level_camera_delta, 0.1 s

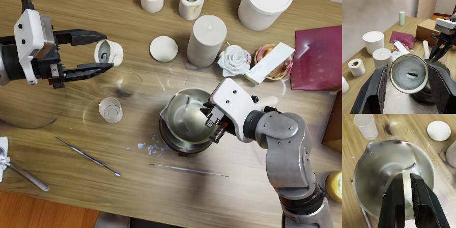R 100 548 143, -58 69 43, 59 0 81, 7. L -77 416 195, 94 22 26, 27 1 -96, 42. Camera 705, 6 97 23, 100 -6 0

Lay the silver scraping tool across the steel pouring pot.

R517491473499488495517 L500500500500500500458
